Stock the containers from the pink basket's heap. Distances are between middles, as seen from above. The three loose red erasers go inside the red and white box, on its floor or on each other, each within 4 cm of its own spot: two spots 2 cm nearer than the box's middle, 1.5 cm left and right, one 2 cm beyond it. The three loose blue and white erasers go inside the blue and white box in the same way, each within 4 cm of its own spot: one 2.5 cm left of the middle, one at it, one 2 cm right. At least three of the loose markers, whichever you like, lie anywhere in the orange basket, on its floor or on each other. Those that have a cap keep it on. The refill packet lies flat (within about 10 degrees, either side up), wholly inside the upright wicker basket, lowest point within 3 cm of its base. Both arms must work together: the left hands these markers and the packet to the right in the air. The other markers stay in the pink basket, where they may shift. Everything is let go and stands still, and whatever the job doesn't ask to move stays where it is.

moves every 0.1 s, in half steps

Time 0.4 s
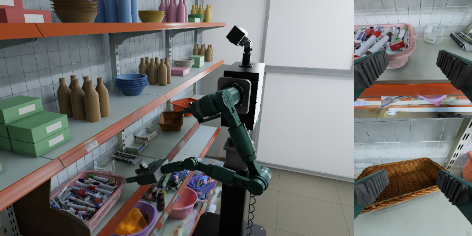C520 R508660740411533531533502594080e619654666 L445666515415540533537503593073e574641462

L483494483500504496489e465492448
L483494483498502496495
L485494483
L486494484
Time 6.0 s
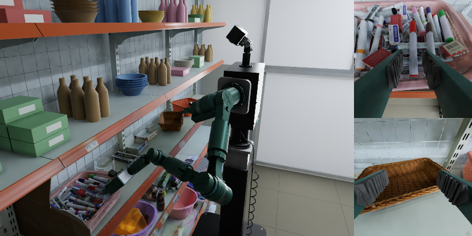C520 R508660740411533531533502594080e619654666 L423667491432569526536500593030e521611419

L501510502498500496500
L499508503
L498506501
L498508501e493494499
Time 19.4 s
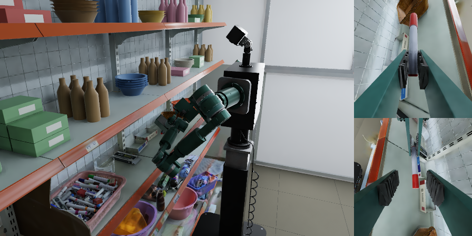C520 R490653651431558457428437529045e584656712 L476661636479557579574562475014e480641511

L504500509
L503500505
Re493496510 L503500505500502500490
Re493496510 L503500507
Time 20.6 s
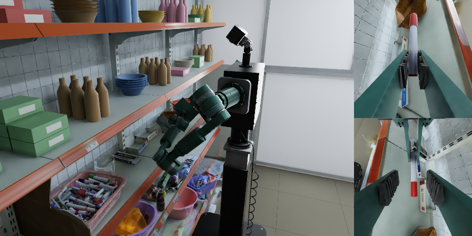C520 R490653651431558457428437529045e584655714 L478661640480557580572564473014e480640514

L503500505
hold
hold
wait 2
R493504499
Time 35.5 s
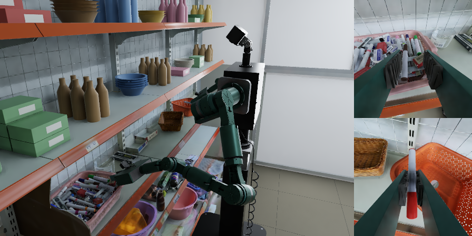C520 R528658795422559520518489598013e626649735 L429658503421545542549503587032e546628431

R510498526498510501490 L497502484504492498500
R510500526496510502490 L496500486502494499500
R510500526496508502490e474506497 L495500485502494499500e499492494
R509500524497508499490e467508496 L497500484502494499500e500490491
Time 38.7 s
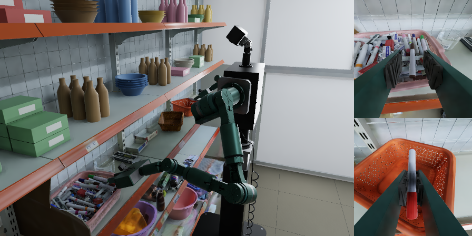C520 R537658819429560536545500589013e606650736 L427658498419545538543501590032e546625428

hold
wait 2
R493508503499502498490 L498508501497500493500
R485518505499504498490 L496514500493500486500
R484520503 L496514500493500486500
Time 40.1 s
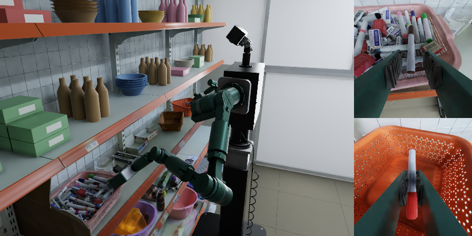C520 R529669822435564540553500585013e598651733 L426666499434568532544499590032e521612420

R483518506499504494490e496496506 L496516500495500494500
R485516505 L496512502497500495500
R484514503497502495490 L496508502
R486514502495504494490 L498508501
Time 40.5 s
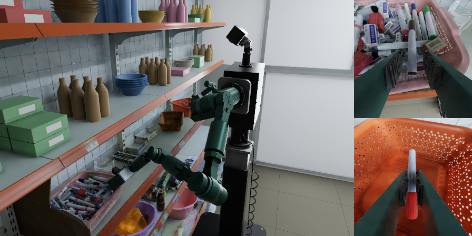C520 R525673823439568541555499584013e596650734 L425668499436571531544500590032e517612420

R486512502496504495490 L500508500
R486512502497502495490 L498508501
R487510501497502495490 L498508501
R490510502e501494511 L498506501e493496499
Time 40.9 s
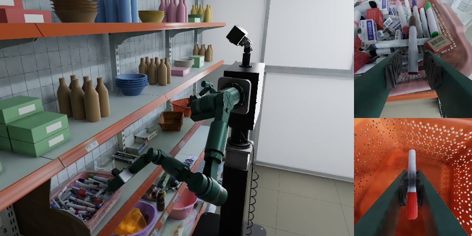C520 R522675824442571541556499583013e593649735 L425670499436571531543500590032e517612421

R492508502498500496490e505496511 Le493494499
R496508502497500495490 L500500500497500499468
R497508504 L500500500499500498468
R497510504498502496490 L499500498500500500478
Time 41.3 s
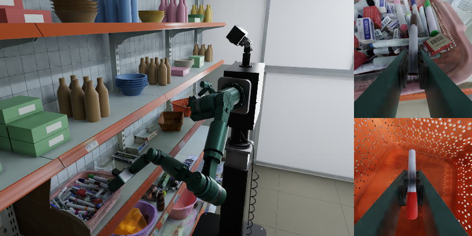C520 R521678824444573539556499583013e593648736 L425670500437571531543500590014e516612421

R498510501 L502502499500500500487
R496506502498500496490 L500500500500500500487
R496508502496500497490 L500500500500500500487
R499506503496502497490e507496510
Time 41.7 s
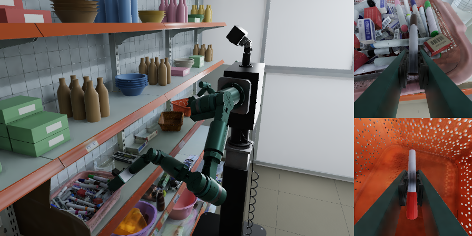C520 R520679824446575539557499582013e591647737 L425670499437571531543500590014e516612420

R499506503e507496510
R498506501
R500506500498500496490
R501508502
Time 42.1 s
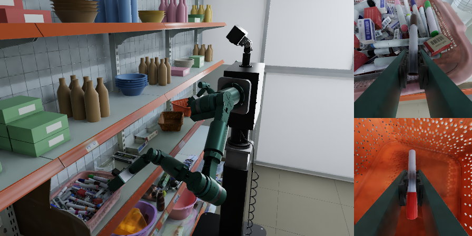C520 R520681824448577538557499582013e591646739 L425670499437571531543500590014e516612420

R501508502499500498490
R503508501498500496490 Le492490497
R501506502 Le492490497
R501504502
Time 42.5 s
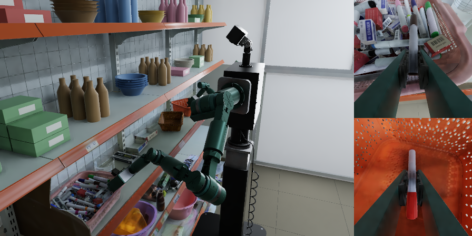C520 R521682825449578537557499582013e591646740 L425670499436571531543500590014e516611420

R501502502499500498516e510498507
R500500500499500498516e510498507
R500500500500500500510
hold
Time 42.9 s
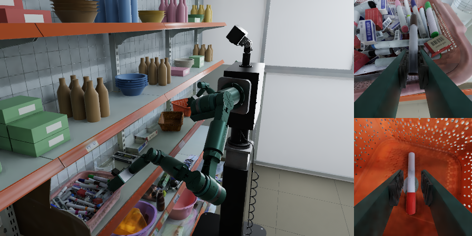C520 R521682825450578537558498582028e592646741 L425670499436571531543500590014e516611420

hold
hold
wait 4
R499488498503500505500 L499488503
R498476496506500508500 L499476503
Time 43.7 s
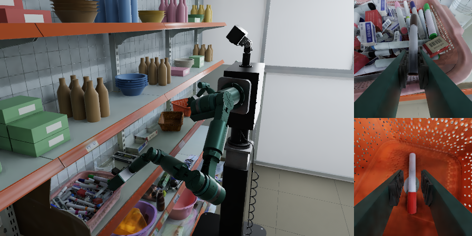C520 R521681825448577538557498582028e593646740 L425669500436571531544500590014e515610420

R497474495506498508500 L498474501
R505478491506498508500 L499476503
R515480489506498508500 L501476506498502501490
R516482488504496509500 L499476507
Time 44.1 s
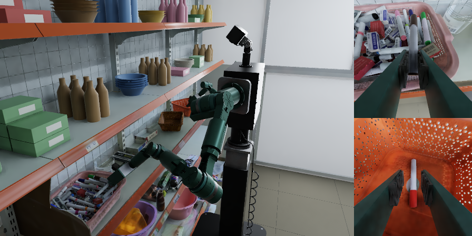C520 R522676823442571540556499583028e597649737 L425664501437571531544500590014e512606419

R515482491504496509500 L499476507500504500490
R514484491505498506500e501510478 L500480504e486474493
R513486490504498505500e496510478 L502488508498504501490
R514484487503496505500 L504492518499508503490
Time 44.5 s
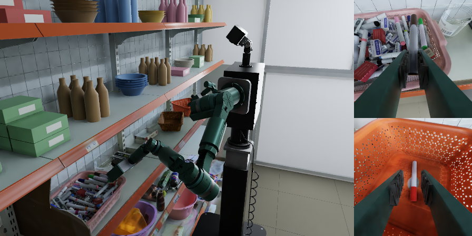C520 R525672821438566541554499584028e599651733 L425660503437571533547501588014e510602418

R517482490503496505500 L503492521499510503490
R517482490503498507500 L502492519496510502490e482480500
R516484488503498507500e505508482 L501490517498508501490
R514484487502496504500e499506487 L504494522499510503490
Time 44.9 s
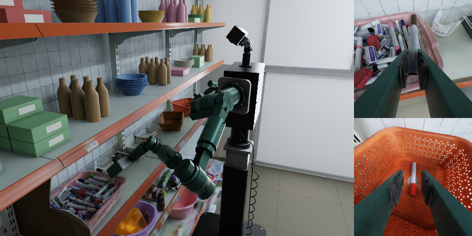C520 R529668818434563541552499585028e603652730 L426658507439570536553503585014e506599418

R511482486500496504500 L506500526497514504490
R514482487502496504500 L506500526497514504490
R514482487501496502500 L504498527499514503490
R512484488501496502500 L506500526499512503490
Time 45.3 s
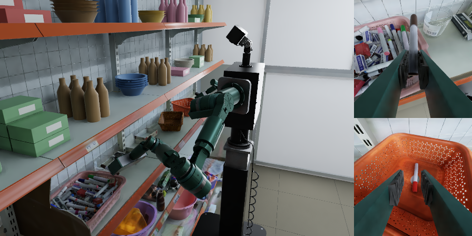C520 R531664815431561540550500587028e605653729 L427658513441570542562505579014e503598419

R509486487502496504500 L506500526497512504490
R505488482502494504500e495504489 L506500526497512504490e480490505
R504488480503494501500e491504491 L506498526499512503490
R503486483503494501500 L506498526499514503490
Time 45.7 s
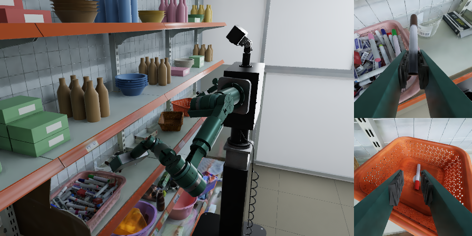C520 R532661812428559538546499589028e605654728 L429658519444569546569507572014e500597420

R503488483501494502500 L506500526497512504490
R500492480501494502500 L506500526497510504490
R496496478503492501500 L504498527499512503490
R496496478504490500500 L506498526500512504490
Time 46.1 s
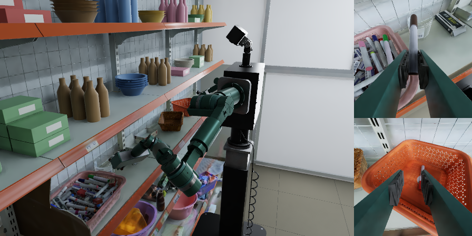C520 R532659808426557535541498591028e607654727 L430658524447568550575510566014e497598422

R494496478504490500500 L506498528500512504490
R494496478503492501500e496504491 L506500526499510503490
R493498477503492501500e495504489 L507500525499510503490
R490498474503490501500 L507498525497510504490
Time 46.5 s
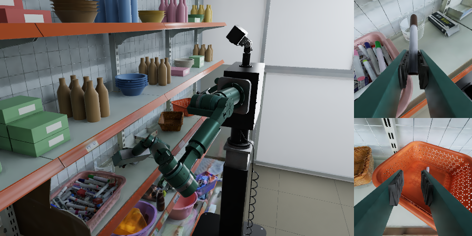C520 R531658803423556531535496594028e608655725 L431658530449567554580512559014e494600423

R490500474504490498500 L507498525497510504490
R490500474504490498500 L506498526500510504490
R491498476503490501500 L506500526500510504490
R491500476503492501500 L507500525499508503490
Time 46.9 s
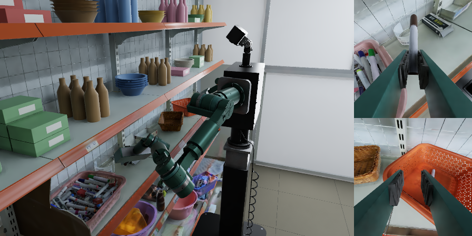C520 R529658797421555527528494596028e609655724 L433658536452567557583515553014e492602426

R490500474504492500500 L509500524499508503490
R489500472504490500500 L508500527500510504490
R490498474504490500500 L508500527497510504490
R490498474504490500500 L510500526497508504490
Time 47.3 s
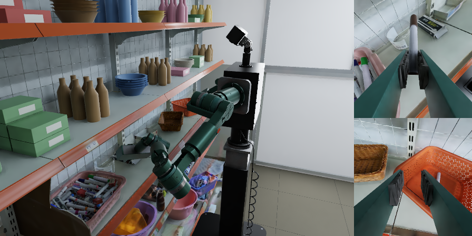C520 R526657792419554523521490597028e610656722 L435659541454566559586518547014e490605429

R490500474503490501500 L507498525500508504490
R490500474503490501500 L507500525500510504490
R492500482503492501500 L507500519499506503490
R492500484503494501500 L507500519499506503490
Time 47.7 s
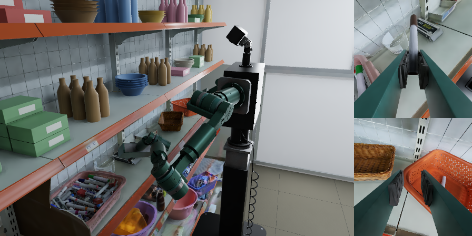C520 R524657787417553519515488598028e611656721 L437658546456565562588520542014e488608431

R491500476504492500500 L508500523499508503490
R490498474504490500500 L509500524499508503490
R490498474503490501500 L507500525500508504490
R490500474504490500500 L508500527500508504490
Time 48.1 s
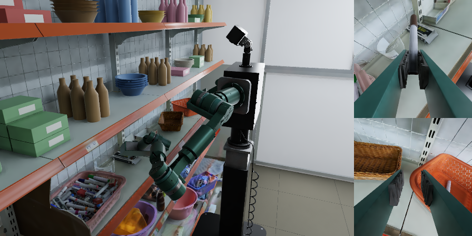C520 R522657781416552514508485599028e612656720 L439659552458564564590522536014e486611434

R490500474504490500500 L510500526499508503490
R490500474503490501500 L510498526499508503490
R493500481502494499500e512500503 L506500517499506503490e498520514
R493498481503494501500e514500502 L506500517499506503490e500522515
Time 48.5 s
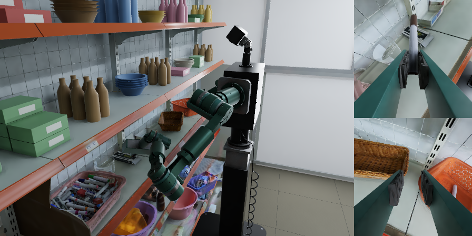C520 R520657776415552510501483599028e613657719 L441658557461564566592525531014e484614438

R492498477504490500500 L511502524499506503490
R491500476504490500500 L510500526500506504490
R490498474504492503500 L510500526500508504490
R489498472503492501500 L509500524499508503490
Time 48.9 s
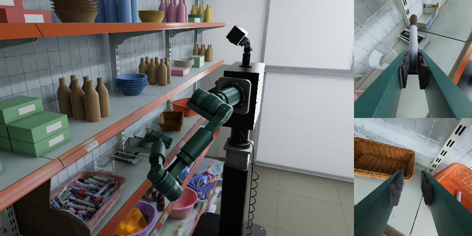C520 R518656771414551506495480598028e615657718 L443659562462563568593527526014e483618441

R490500474504490500500 L509500524499506503490
R490500474504490500500 L510500526498506505490
R494500483503494501500 L507500519500506504490
R494498483503494501505 L506500517499506503490
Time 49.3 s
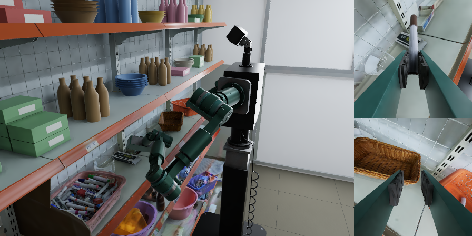C520 R517656766414550502489477597029e615657718 L445659567464563569593530522014e482621445

R491498476503492501505 L510500522499506503490
R490500474503490501500 L512500525500506504490e499522522
R490500474504490503500 L512502525500506504490e500524524
R490498474504490503500 L512502525499506503490
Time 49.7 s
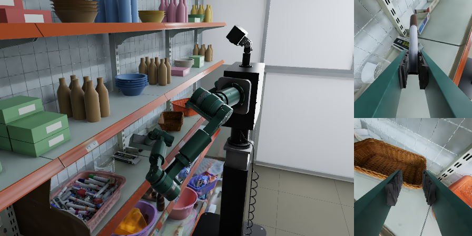C520 R514656760413549497482475595032e615657717 L448659572466562571593532517014e481624449

R492498473503490501500 L510500526499506503490
R492498473504492500500 L510498526500508504490
R493500481503494501500 L508500516500506504490
R492500482503494501500e511498506 L506500517499504503490
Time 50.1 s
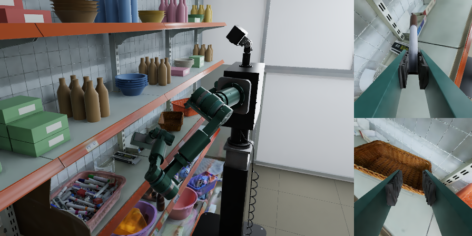C520 R513656755413549493477472593032e615657716 L449659577467561572593535513014e480626453

R491500476503492501500e511498504 L508500523499506503490
R492500473503490501500 L512500525500506504490e503522525
R490498474503492501500 L512502525500506504490e506524526
R490498474505492502500 L512500525499506503490
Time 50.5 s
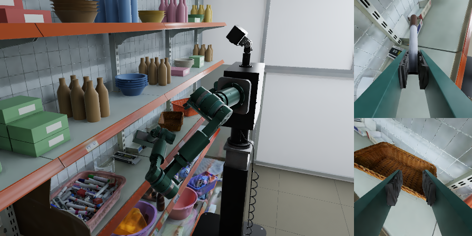C520 R511656750413548489471470591032e616657716 L452659583469560573592537508014e479630458

R492500473505490502500 L512500525499506503490
R492500473503490501500 L510500526500506504490
R494498483503494501500 L506500517
R494498483503494501500 L508500516499504503490
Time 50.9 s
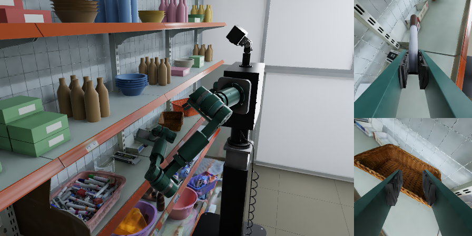C520 R509656745414548485466467588032e616657716 L454659587470560574592539505014e478631463

R491500476503492501500 L510500522500506504490
R490500474504492503500 L509500524500506504490e505516524
R492498473504492503500 L512500525500506504490e506518526
R492498473503492501500 L512500525500506504490
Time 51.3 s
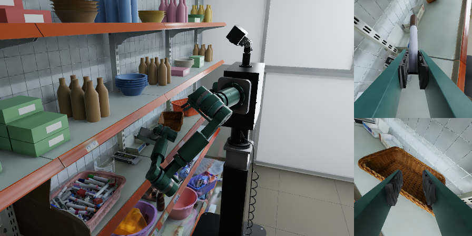C520 R507655739414547481461465585032e616658715 L456659592472559576591542501014e478634467

R490500474503492501500 L512502525500506504490
R490498474504492503500e505498506 L512500525500506504490
R493498481503494501500e506498508 L508500516
R494500483503494501500 L506500517499504503490
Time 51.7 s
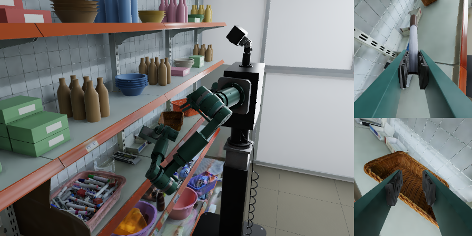C520 R505655734414546477457462582032e616658716 L458659597473558577590544498014e478635472

R492498477504492503500 L508502523499504503490
R492500473504492500500 L512500525500504504490e505514524
R492500473504492500500 L512500525500506504490
R492498473504492503500 L512500525500506504490
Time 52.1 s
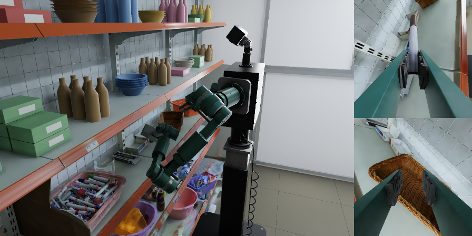C520 R504655728416546473453460578032e615658715 L461660603474558577588547494014e478637477

R492498473504492503500 L512500525500506504490
R492498473503492501500 L512500525500506504490
R494498483 L506500517
R494500483503496501500 L508500516501504502490
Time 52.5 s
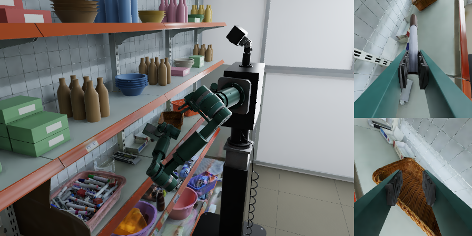C520 R502655723417546470449458575032e613658715 L463660607475557578587549491014e477638481

R493500475504492503500 L510500522499506503490
R492498473504492503500 L512500525500506504490e508512527
R493498475503494501500 L512498525500506504490e512514525
R492498473503492501500 L514500525499504503490
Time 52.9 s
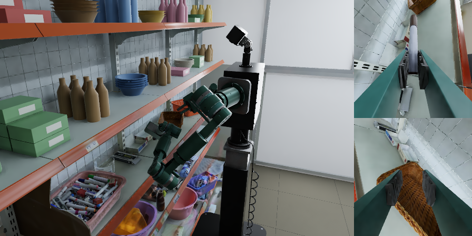C520 R501654718418546466446455571032e612658714 L465660612478557579585551487014e478640486

R492498473505492502500 L512502525500504504490
R492498473505492502500 L512500525502506504490
R493500481 L508500518
R494500483501496502505 L508500518499504503490
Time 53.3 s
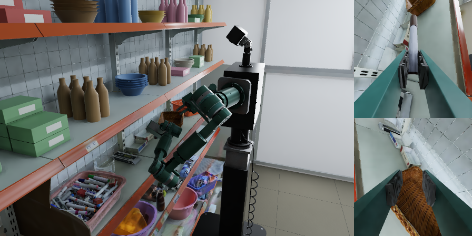C520 R499654713419546463443453567034e611658713 L467660617478556580583553485014e478640490

R493498477503494501505e500500504 L511500524500506504490
R494498472503494501500e498500505 L512500525500504504490
R493500475504494503500 L512500525500504504490
R493500477505494502500 L511498524500506504490
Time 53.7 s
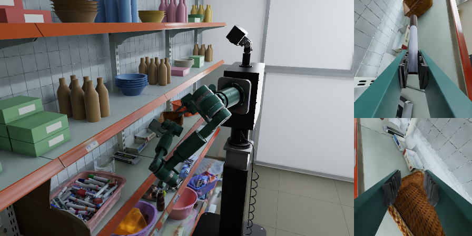C520 R498654707420546461440450563037e610659713 L470660622480556580581556482014e478641495

R493498475504494500500 L511500524500506504490
R492498473503494501500 L512500525502506504490
R494498472504494503500 L512500525502504504490
R494500474504492503500 L511500524500504504490
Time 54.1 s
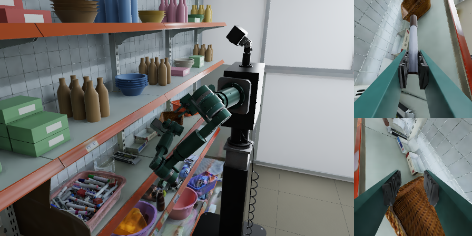C520 R496654701422546458438448559037e608659712 L472661627481555581579558479014e478641499

R493498475503494501500 L511498524500506504490
R494498474504496500500 L511498524500506504490
R494498474504494500500 L512500525500504504490
R494500472503494501500 L512500525502504504490
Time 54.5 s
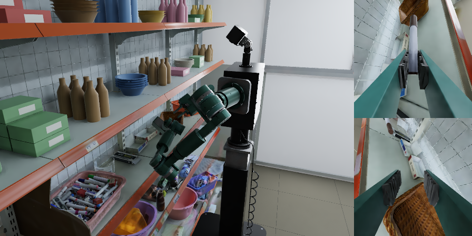C520 R495653695423546456436446555037e606659711 L474661633482554582576560476014e478640504

R494498472504494503500 L514500525502506504490
R495498476503494501500 L511500524500506504490
R493500477504496500500 L509498520
R494498474505496502500 L508498516501502502490
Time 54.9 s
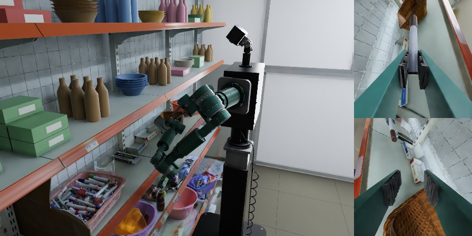C520 R494653690424547454434444551037e604659709 L476660637484554583574562474014e478640508

R495498471503496501500 L508500516502504504490
R494500472503496501500 L508500516
R494498474504496500500 L506500513499502503490
R495498476504496500500 L503500507
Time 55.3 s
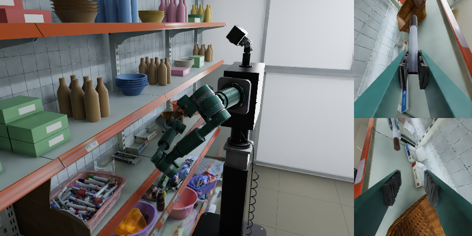C520 R493653684426548453433442547037e602659706 L478660640484553583572564473014e479640510

R494498474503496501500
R496500473504496500500
R496500473504496500500
R494498474503496501500
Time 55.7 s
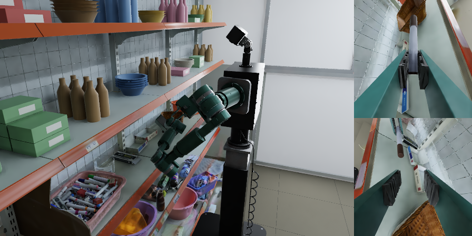C520 R492653678427549452432441543037e599659704 L478660640484553583572564473014e478640510

R496498473504496500500
R496498473
R496498473504498500500
R498500472505496502500
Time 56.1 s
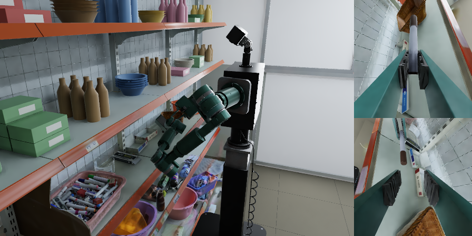C520 R491653672428551452431439540037e597659701 L478660640484553583572564473014e478640510

R497500475
R497498475504498500500
R498498472506498499500
R498500472
